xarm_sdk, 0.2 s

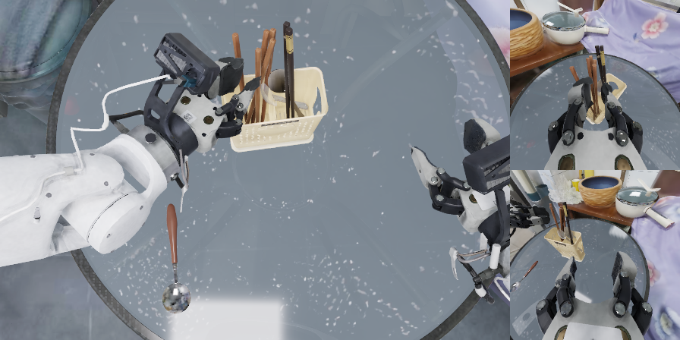R 428 -176 254, 81 51 -28, 53 -85 -2, 69. L 494 70 226, 76 -60 -26, -59 -80 11, 15. Camera 212 30 943, 22 2 -97, 10 -100 0
right.set_servo_cartesian([427.8, -176.0, 254.4, -176.6, -73.7, 28.5])
right.set_gripper_position(486)
left.set_servo_cartesian([493.9, 70.2, 226.3, 157.4, -73.7, -15.0])
left.set_gripper_position(109)

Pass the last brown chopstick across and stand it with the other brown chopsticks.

right.set_servo_cartesian([426.2, -181.7, 254.7, -178.9, -72.8, 29.7])
right.set_gripper_position(492)
left.set_servo_cartesian([474.8, 97.3, 233.5, 162.4, -73.3, -18.3])
left.set_gripper_position(111)
